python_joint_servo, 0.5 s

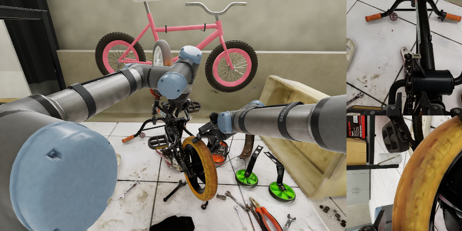R joints -87 -93 -114 -80 154 -19, 427 -197 265, -18 89 -42, 9 -41 -91, 78. L joints -125 -115 -63 -75 109 -48, 583 -131 343, 41 12 -91, 27 -96 0, 28. Camera -127 -11 705, 88 -15 -45, -17 -99 0
right.servo_j([-1.514, -1.627, -1.991, -1.393, 2.688, -0.339])
right.gripper.move(0.078)
left.servo_j([-2.181, -2.016, -1.099, -1.315, 1.903, -0.836])
left.gripper.move(0.028)

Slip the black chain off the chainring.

right.gripper.move(0.079)
left.servo_j([-2.179, -2.012, -1.123, -1.285, 1.908, -0.832])
